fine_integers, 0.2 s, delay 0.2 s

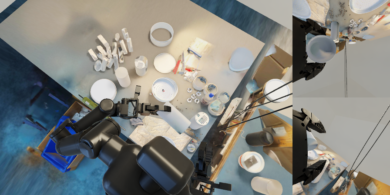R 292 -149 330, 92 39 -3, 18 -48 -86, 105. L 316 95 284, 56 -82 -13, 6 -12 99, 89. Camera 60 57 1280, 23 18 -96, 60 -80 0
29167,-14876,33014,-16815,5411,-12945,10520,31634,9464,28396,16505,4937,4606,8940

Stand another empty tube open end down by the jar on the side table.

29368,-14849,34956,-16161,6003,-12666,10496,33571,3264,29853,13609,6306,3406,6954
